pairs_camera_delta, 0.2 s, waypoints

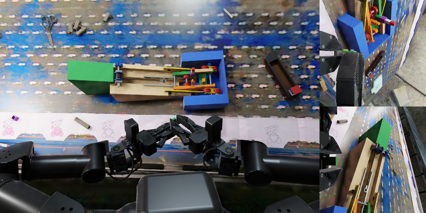R 59 53 893, -59 -46 66, 80 -39 45, 29. L 58 79 927, 80 -39 46, 60 46 -65, 9. Camera 1102, -7 -24 -97

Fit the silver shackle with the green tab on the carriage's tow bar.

R: position x=+10 y=+7 z=-11 rotation rx=+0.0 ry=-0.1 rz=+0.0 grip=+1 | L: position x=+0 y=+0 z=+0 rotation rx=-0.1 ry=+0.0 rz=+0.1 grip=-9
